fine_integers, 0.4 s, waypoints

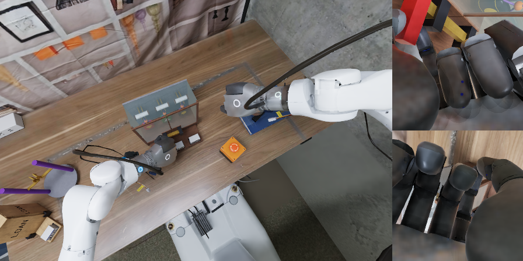R 530 -230 253, 43 -39 -82, -67 -74 0, 0, tips -38 -155 231, -40 -161 231, -11 -127 172, 11 -127 167, 23 -134 139. L 571 41 83, 76 -4 -65, -6 -100 0, 12, tips -66 153 217, -68 175 219, -32 148 128, -13 151 125, 2 166 111. Camera 351 12 776, 29 -16 -94, -47 -88 0
53000,-23009,25265,26187,-10054,8265,0,-3754,-15547,23070,-3969,-16094,23071,-1077,-12728,17246,1071,-12682,16676,2287,-13399,13939,57114,4139,8338,28341,-838,13035,1223,-6626,15308,21729,-6752,17487,21879,-3216,14831,12760,-1291,15060,12517,166,16606,11139

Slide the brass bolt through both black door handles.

52999,-23008,25260,26210,-10045,8258,0,-3761,-15534,23080,-3993,-16155,23108,-1077,-12728,17246,1071,-12682,16676,2288,-13397,13943,57070,2945,8220,28393,-854,12957,0,-6632,15300,21733,-6752,17489,21880,-3216,14831,12760,-1291,15060,12516,168,16601,11142
